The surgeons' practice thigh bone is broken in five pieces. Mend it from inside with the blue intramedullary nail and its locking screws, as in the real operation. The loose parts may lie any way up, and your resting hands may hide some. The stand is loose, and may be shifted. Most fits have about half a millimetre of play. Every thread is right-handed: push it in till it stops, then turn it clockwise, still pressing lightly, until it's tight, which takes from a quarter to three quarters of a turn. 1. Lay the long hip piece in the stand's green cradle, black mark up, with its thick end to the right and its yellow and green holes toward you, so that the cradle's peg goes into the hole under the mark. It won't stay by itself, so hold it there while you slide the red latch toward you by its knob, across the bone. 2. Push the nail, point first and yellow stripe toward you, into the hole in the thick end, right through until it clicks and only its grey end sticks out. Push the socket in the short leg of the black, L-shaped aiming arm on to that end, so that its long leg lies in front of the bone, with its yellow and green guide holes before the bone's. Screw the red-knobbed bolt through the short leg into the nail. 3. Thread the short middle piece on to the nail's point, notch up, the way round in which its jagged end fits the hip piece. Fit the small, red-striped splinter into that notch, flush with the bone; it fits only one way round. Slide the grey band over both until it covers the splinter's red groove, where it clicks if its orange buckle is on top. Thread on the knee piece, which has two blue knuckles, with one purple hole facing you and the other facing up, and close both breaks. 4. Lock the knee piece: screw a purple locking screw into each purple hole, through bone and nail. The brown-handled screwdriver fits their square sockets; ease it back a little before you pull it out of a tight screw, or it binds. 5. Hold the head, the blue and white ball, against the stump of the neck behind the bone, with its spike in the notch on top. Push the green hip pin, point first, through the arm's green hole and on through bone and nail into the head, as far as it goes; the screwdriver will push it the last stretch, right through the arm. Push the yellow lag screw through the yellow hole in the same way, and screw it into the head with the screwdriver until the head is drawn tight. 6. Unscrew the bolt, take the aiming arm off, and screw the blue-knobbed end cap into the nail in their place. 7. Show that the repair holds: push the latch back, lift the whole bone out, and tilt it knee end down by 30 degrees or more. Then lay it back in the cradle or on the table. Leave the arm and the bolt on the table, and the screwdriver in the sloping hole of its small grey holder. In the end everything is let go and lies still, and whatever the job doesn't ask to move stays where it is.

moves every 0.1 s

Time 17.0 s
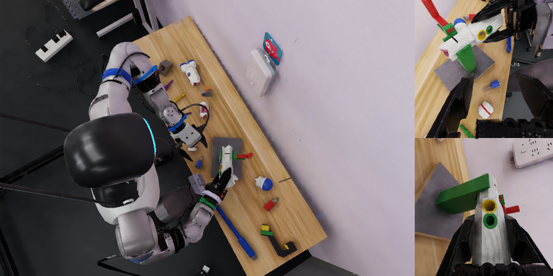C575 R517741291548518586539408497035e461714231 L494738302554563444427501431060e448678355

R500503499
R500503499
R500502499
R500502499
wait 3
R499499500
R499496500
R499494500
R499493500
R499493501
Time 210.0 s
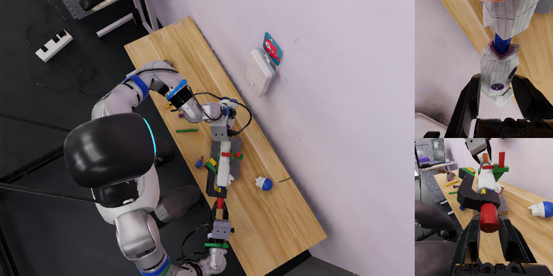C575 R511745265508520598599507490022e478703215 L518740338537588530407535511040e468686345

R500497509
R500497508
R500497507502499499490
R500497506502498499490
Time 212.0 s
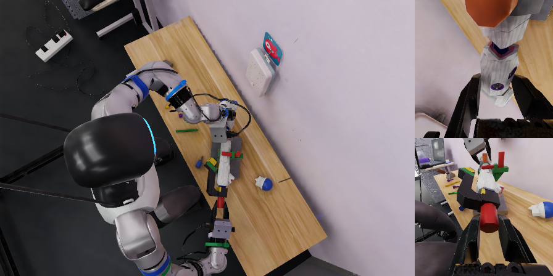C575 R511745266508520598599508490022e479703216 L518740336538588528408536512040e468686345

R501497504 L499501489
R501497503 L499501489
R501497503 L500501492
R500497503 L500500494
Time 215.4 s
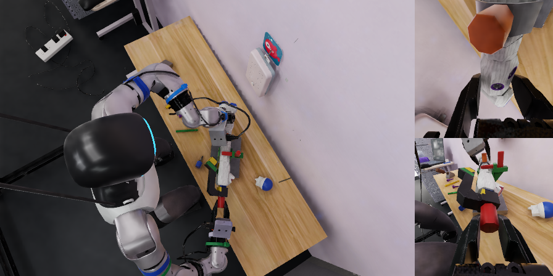C575 R512745266508520598599508490022e479703215 L517740334538588529407536511040e469687344

R501494509504499499490 L500502490498503501490
R501493509503499499490 L500502490498503501490
R501493509503499499490 L500502490498503501490
R501494510504499498490 L500502490498503501490
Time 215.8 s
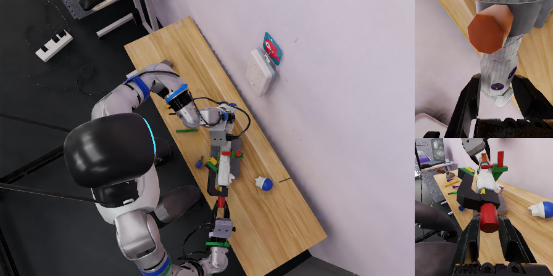C575 R512745266508521598599508490022e479703215 L517740334538588529407536510040e469687344

R501494509504499498490 L500502490498504501490
R501494509504499498490 L500502490498504501490
R501493509504499498490 L500502490498504501490
R501494509503499498490 L500502490498503501490
R502494509503499495490 L500502490498503501490
R502494509503498492490 L500502490498503501490
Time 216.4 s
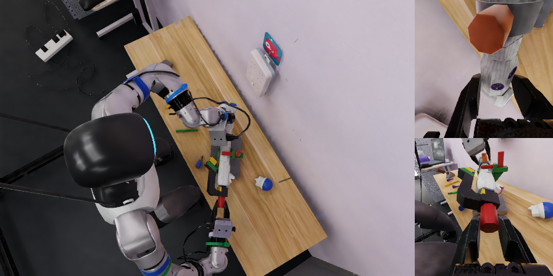C575 R512745266508520598599507490022e479703216 L517740334538588529407536510040e469687344

R502494509503498493490 L500502490498504501490
R502493509503498495490 L500502489498504501490
R501494509504499503490 L500502489498504501490
R500495509506500509490 L500502490498503501490
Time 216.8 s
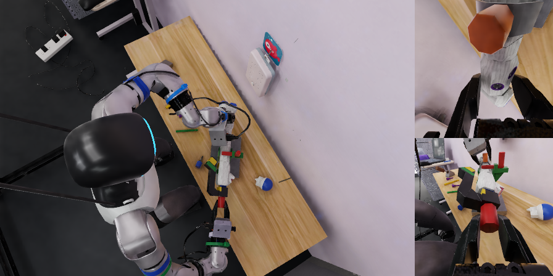C575 R512745266508520598599506491022e479704216 L517740334538588529407536510040e469687344

R501495509506500508490 L500502490498503501490
R501494509505500504490 L500502490498503501490
R500494509502500495490 L499503490498503501490
R499493509501501488490 L499503490498503501490
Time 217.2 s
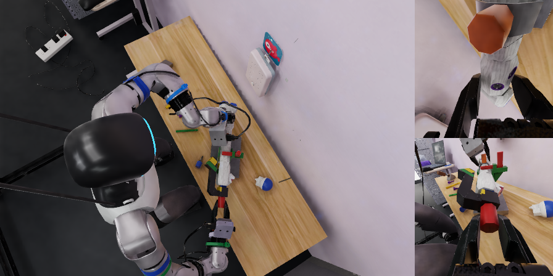C575 R512745266508519598599509490022e479703216 L517740334538588529407536511040e469687344

R499493509501501489490 L499503490498503501490
R500493509502500493490 L500503490498503501490
R500493509503498503490 L500503490498503501490
R501492509503497509490 L500503490498503501490
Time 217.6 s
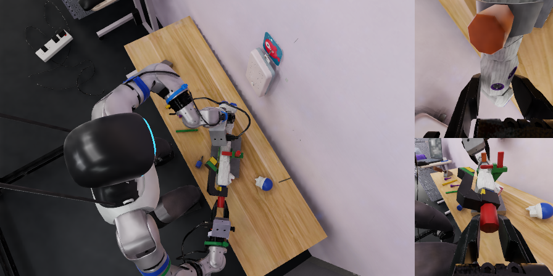C575 R512745266510521597599506489022e478703215 L517740334538588529407536510040e469687344

R501493509504497507490 L500502490497504501490
R501493510504498502490 L499502490497504501490
R501494508505499497490 L500502489497504501490
R500494509505499494490 L499503490498503501490
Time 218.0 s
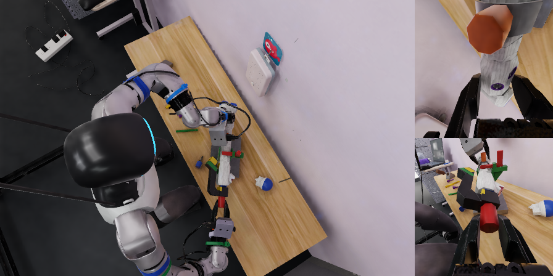C575 R512745266508521597599511490022e479702215 L517740334538588529407536511040e469687344

R501494508504499494490 L499503490498503501490
R501494508503499496490 L499503490498503501490
R501493508503498497490 L499503490497503501490
R501493508503498497490 L500503490497503501490
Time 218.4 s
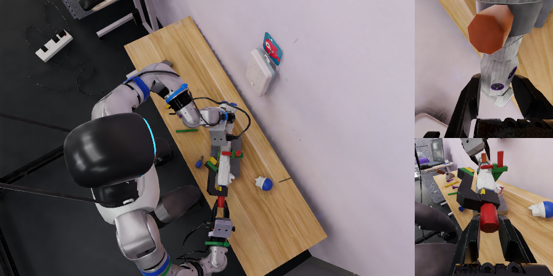C575 R511745266508520598599509490022e479703215 L517740334538588529407536511040e469687344

R501493508503498497490 L499503489497503501490
R501493508503499497490 L499503490498503501490
R501493508503499497490 L499503490498503501490
R501493508503498497490 L499503489497503501490
R501494508504498498490 L500503489497503501490
R501494508504499498490 L500502489497503501490
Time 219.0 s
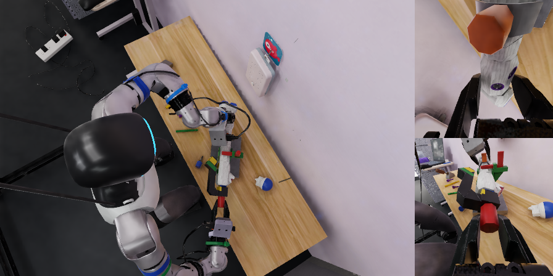C575 R512745266508520598599508490022e479703215 L517740334538588529407536511040e469687344

R501493508504499498490 L500503489497503501490
R501493508503499498490 L499503489497503501490
R501493508503499498490 L499503489497503501490
R501493510504499498490 L499503488497503501490
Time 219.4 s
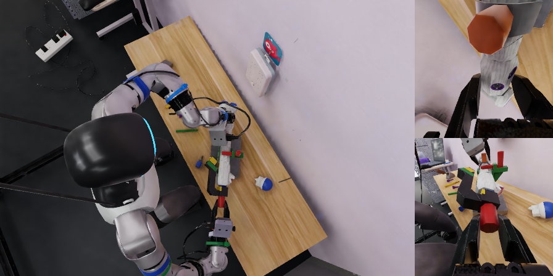C575 R512745266508520598599509490022e479703216 L517740334538588529407536511040e469687344

R501493511504499498490 L499503487497504502490
R501493512505499498490 L499504486497504502490
R501492514505498498490 L499504484496505502490
R501493514505498495490 L499504485496506500490
R501492513504497492490 L500504485496507498490
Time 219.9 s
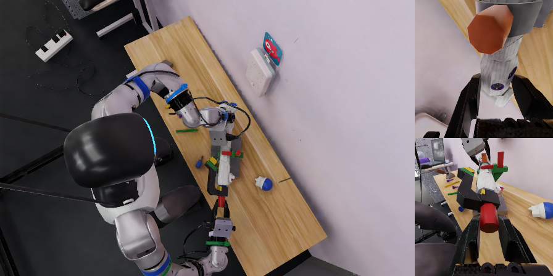C575 R512745266508520598599507490022e479703216 L518740334539587529408537511040e469687344

R501492513504497493490 L499503484496507498490
R500492512504497495490 L499504484496506500490
R500493511506498502490 L499504484496505505490
R500493511507499508490 L499505484495503509490
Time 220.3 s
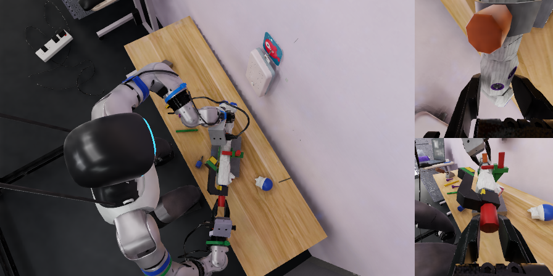C575 R512745267508519598599507491022e479704217 L518740334539588529408537511040e468687344

R501493511507500508490 L498505484495503509490
R501493510505499504490 L497505484495503506490
R499493510503500494490 L496505484496503500490
R498493510501501488490 L497505484497502496490
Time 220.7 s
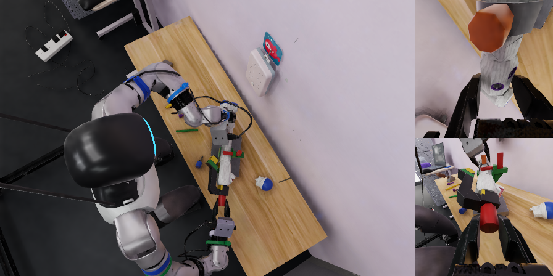C575 R512745267509518598599510489022e479704217 L518740334537588529407535510040e469686344

R498493511502500488490 L497505484497503496490
R499492509503499493490 L498504484497504498490
R500493508503497502490 L498504484498505504490
R501492509503496509490 L498504484499506509490
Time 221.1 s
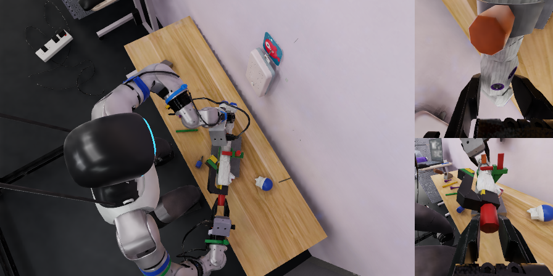C575 R512745267509519598599507489022e479704216 L518740334538587530408537510040e469687344

R500492509503497507490 L498505484498506508490
R500493509504498502490 L498505485497506504490
R499494509505498497490 L497506485495505501490
R498494509505498494490 L497506485495505500490
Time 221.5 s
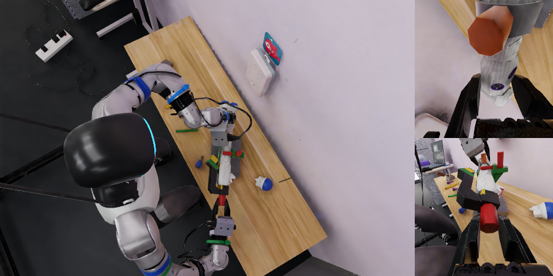C575 R512745267508519598599511490022e480703216 L518740334537588530407535511040e470686343

R499494509504499495490 L497505485495505501490
R500493509503499496490 L498504485495505501490
R500493509503498497490 L498504485496505502490
R500493509504498497490 L498505485496504502490
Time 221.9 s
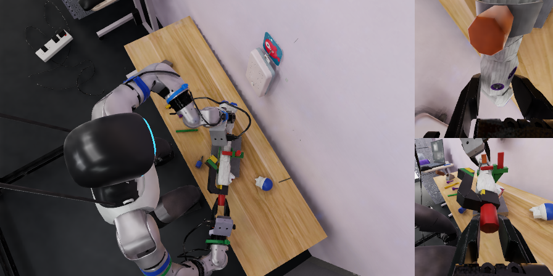C575 R512745268508519598599509490022e479703216 L518740334538588530407536511040e469686344

R500493508504498497490 L498505484496504502490
R500493508504498498490 L498504484496504502490
R500493509504499498490 L498504484496504502490
R500493509504499498490 L498504485496505502490
R500493508504499498490 L498504484496505502490
R500493508504498498490 L498504484496505502490
R500493508504498498490 L498504485496504502490
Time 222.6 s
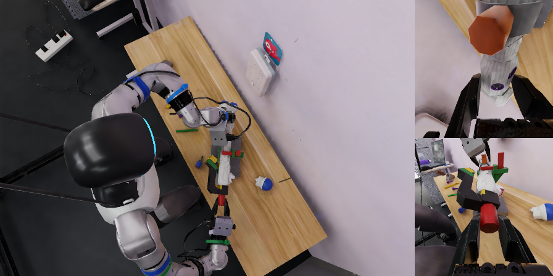C575 R512745268508519598599509490022e479704216 L518740334538588530407536511040e469686344

R500493508504499498490 L498504484496504502490
R500493508503499498490 L498504485496504502490
R500493509503499498490 L498504485496505502490
R500496505503499499490 L499502492498502501514
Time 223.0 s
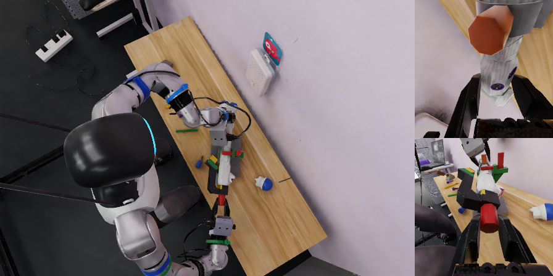C575 R512745268508519598599509490022e479704217 L518740334538588529407536511040e469686343

R500499501502499499490 L501500500500500500514
L500500500500500500512
L497503510502496501500
L497503510502497501500
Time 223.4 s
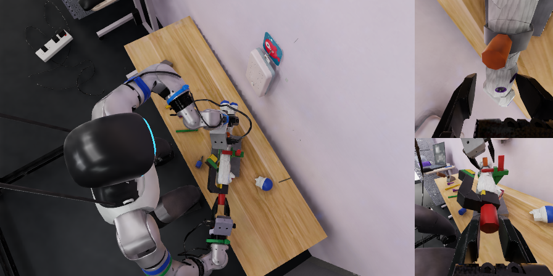C575 R512744268508517598599508491022e479704218 L519739330539588526408537514054e470686343

L496504510502497501500
L496504509501497501500
L496504509502497501500
L497503509501497501500
L497503508501497501500
L496503506
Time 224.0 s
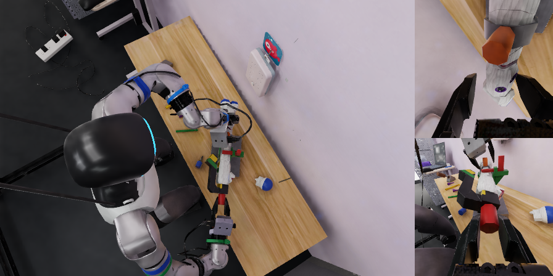C575 R512744268508517598599508491022e480704218 L519739332540588528408537513054e470686343

L496503503
L497503501
L497503500
L497502500
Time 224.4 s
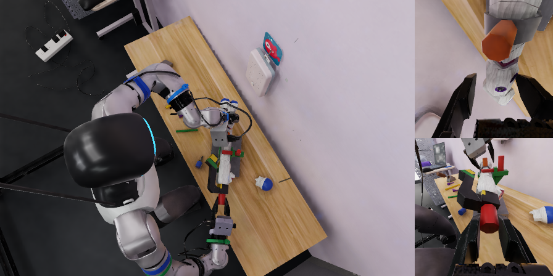C575 R512744268508516598599508491022e480704218 L519739333540587528408538513054e469686343

L497502499
L497502499
L497502499
L498502499
L498501499
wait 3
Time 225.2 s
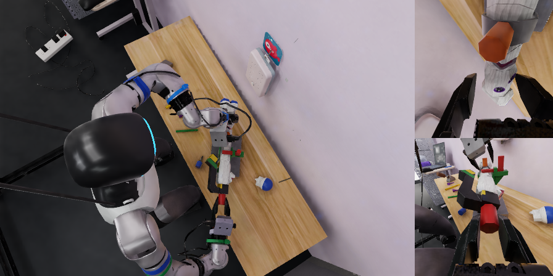C575 R512744268508516598599508491022e480704218 L518739333539588528408537512054e469686344

hold
L500504506498500500500
L500507513495500500500
L502508513495500499500
L505507508496500499500
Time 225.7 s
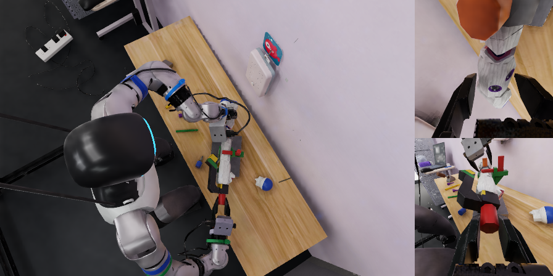C575 R512744268508516598599508491022e480704218 L518742336538589524408537510054e466687345

L505504503
L503502503
L502501499499501499460
L501501499499501499460
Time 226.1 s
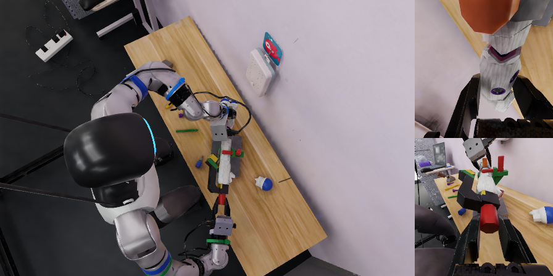C575 R512744268508516598599508491022e480704218 L519743337539589523408538510040e466687345

L501500499500500500461
L501500499500500500461
L501500499500500500461
hold
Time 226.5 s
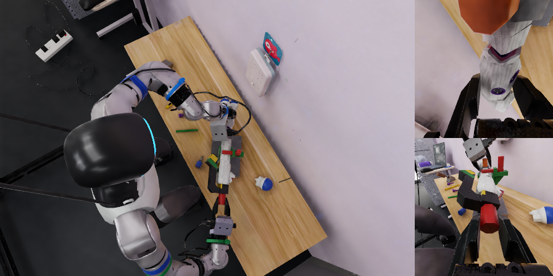C575 R512744268508516598599508491022e480704218 L519743337539589523408538509040e466687345

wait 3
R499500501 L500500497
R499499502 L500501494499501501490
R499498503501500500490 L500501491
R498498504 L500500490
R498499503 L500500491
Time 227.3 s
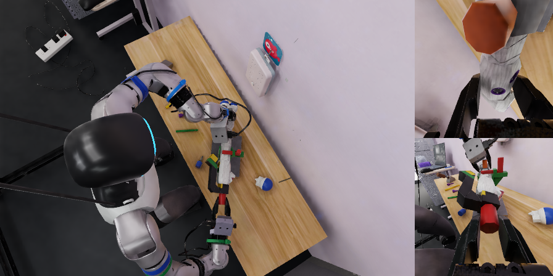C575 R512744268508516598599508491022e480704217 L518743335538590523407537508040e467687344

R498500503 L500500489499502500490
R498500503 L500500491
R498500503 L500500491499503500490
R498500503 L501500492499503500490
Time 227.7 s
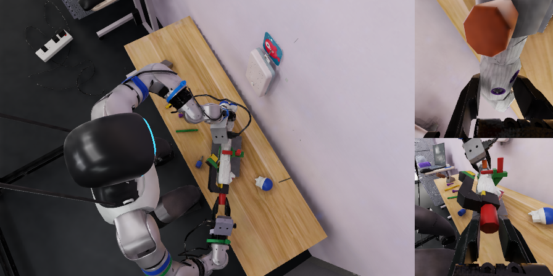C575 R512744268508516598599508490022e480704217 L518743335538590524407537508040e467688344

R498500503 L501500492499503500490
R498500503 L500500492499503500490
R498500503 L500500492499503500490
R498500503 L501500492499503500490
R498500503 L501500493
R498500503 L500500493
R498500503 L500500493
R498500503 L500500493
R498500503 L501500493
R498500503 L501500493
R498500503 L500500494
R498500503 L500500493
R498500503 L501500493
R498500503 L501500493
R498500502 L500500494
R499499502 L500500496499501500490
R499499501 L500500497
R499499502 L500500498
R499499502 L500500497499501501514
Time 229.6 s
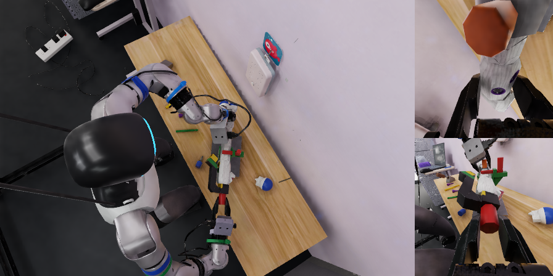C575 R512744268508516598599508490022e480704217 L518743335538589524407537509040e467688344

L500500497499501501507
L500500498499500500505
L500499510502496499500
L500499509502497499500
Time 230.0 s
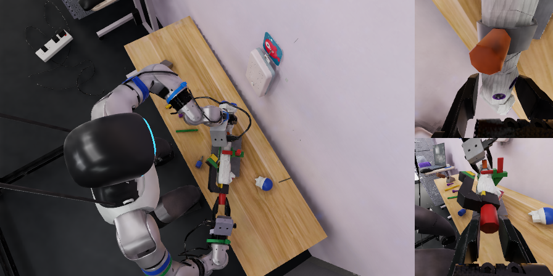C575 R512744268508516598599508490022e480704217 L519743332538590521408537511047e468688344

L500500506
L500500504
L500500503500499500509
L500500501500499500509
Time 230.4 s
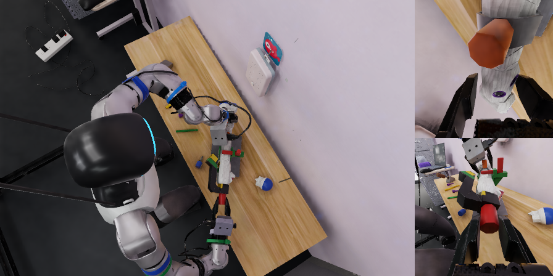C575 R512744268508516598599508490022e480704217 L519743333538590522408537510052e467688344

L500500501500500500505
L499501500
hold
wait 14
L494485496
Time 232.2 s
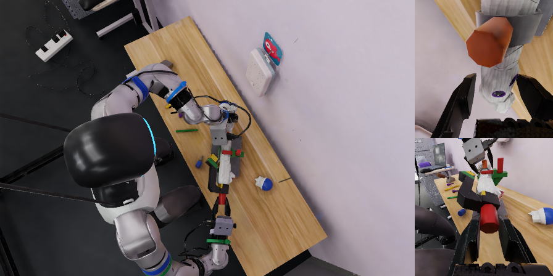C575 R512744268508516598599508490022e480704217 L518743333538590522407536510055e466688345

L487470492
L475473496491488493480
L467487498482477486481
L465498503476468481489
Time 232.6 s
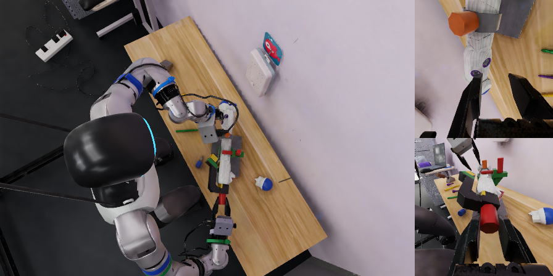C575 R512744268508516598599508490022e480704217 L507739333540590517410542489036e457688348

L471498506475465478500
L470502509475464479500
L471502511476464478500
L474504511476465477500
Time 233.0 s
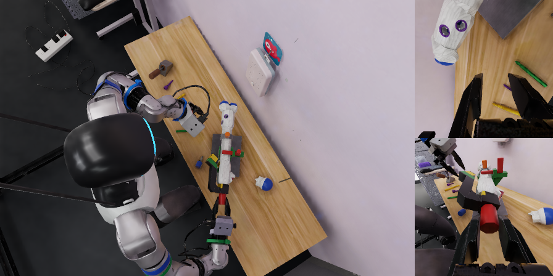C575 R512744268508516598599508490022e480704217 L492743335552585511437547438036e432697342

L474506513477465476500
L473510513477465476500
L470515514477465478500
L468519513476466478500
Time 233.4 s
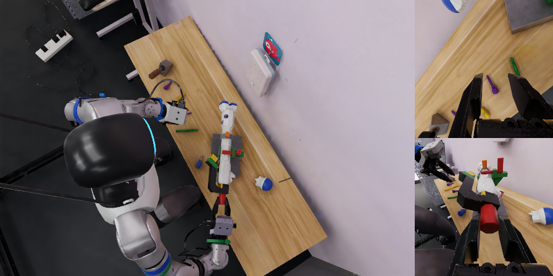C575 R512744268508516598599508490022e480704217 L480749339566573516483535408036e411699323

L465524511475466479500
L462528510474465479500
L461530508474465479500
L472520505483477487500
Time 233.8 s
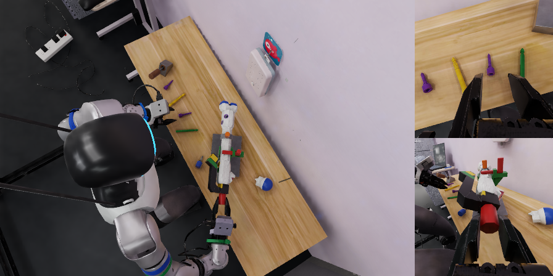C575 R512744268508516598599508490022e480704217 L469758343575562525527507404036e408699312

L482510502491488494500
L494501498497497498500
L496501495
L497502494
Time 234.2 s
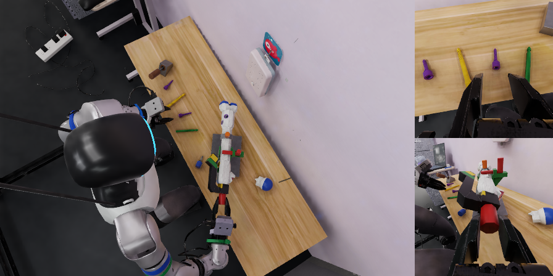C575 R512744268508516598599508491022e480704217 L467759344576560527532503405036e408700310

L497502494
L497502495
L497502496
L498501497
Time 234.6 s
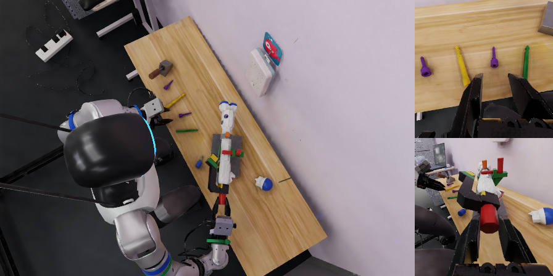C575 R512744268508516598599508491022e480704217 L467760343575560527533501406036e408700310

hold
hold
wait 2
L509508502
L518515504
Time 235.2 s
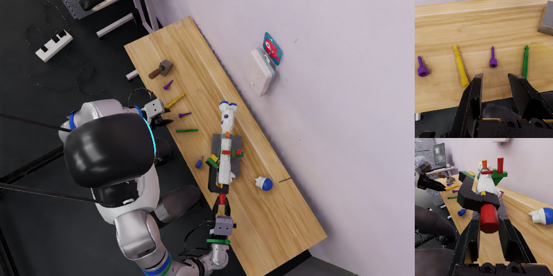C575 R512744268508516598599508491022e480704217 L469761343576560526533500406036e409701310

L519518505
L515516504
L511513503
L510510503
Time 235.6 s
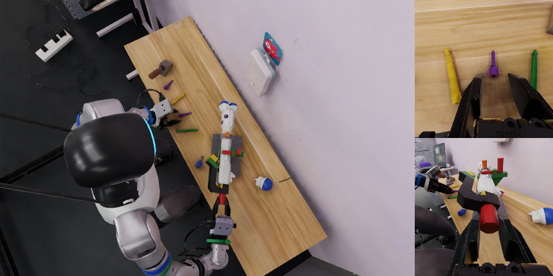C575 R512744268508516598599508491022e480704217 L474766345575560527534499406036e415705313

L509509503
L510509503
L508506502
L503504500
